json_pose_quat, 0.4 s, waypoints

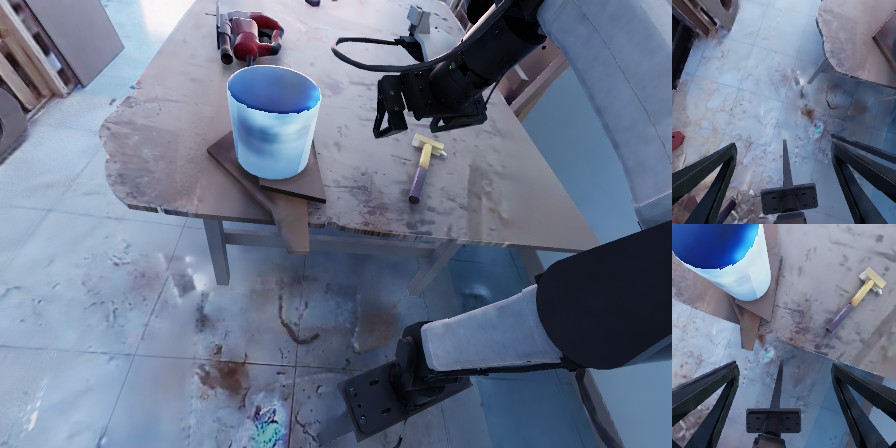R 283 -361 274, 43 1 -90, 0 -100 -2, 98. L 273 303 286, 47 -5 -88, -9 -100 1, 98. Camera -28 -68 522, 52 -37 -77, -37 -91 18
{"right": {"position": [0.283, -0.361, 0.274], "rotation": [0.007, -0.976, 0.004, -0.218], "gripper": 0.098}, "left": {"position": [0.273, 0.303, 0.286], "rotation": [0.015, 0.968, -0.044, 0.245], "gripper": 0.098}}

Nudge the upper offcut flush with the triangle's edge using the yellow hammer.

{"right": {"position": [0.295, -0.384, 0.260], "rotation": [-0.011, -0.970, 0.042, -0.237]}, "left": {"position": [0.278, 0.259, 0.272], "rotation": [0.000, 0.966, -0.006, 0.258]}}
